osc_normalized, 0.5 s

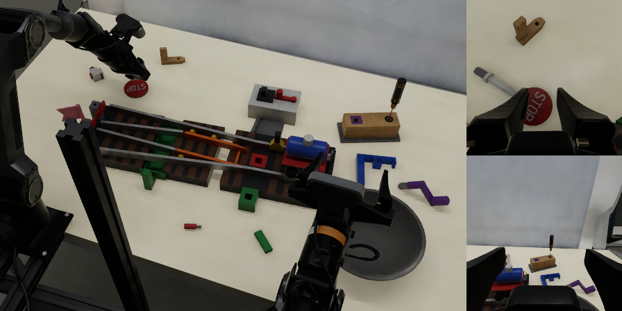R 196 -281 271, 100 3 2, 3 -100 3, 99. L 455 295 58, 49 -25 -84, -32 -94 9, 36. Camera -360 -317 960, 57 25 -78, 40 -92 0

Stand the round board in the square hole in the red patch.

[0.000, 0.000, 0.000, 0.000, 0.000, 0.000, -1.00, 0.010, 0.045, 0.011, 0.020, 0.094, 0.519, 0.28]
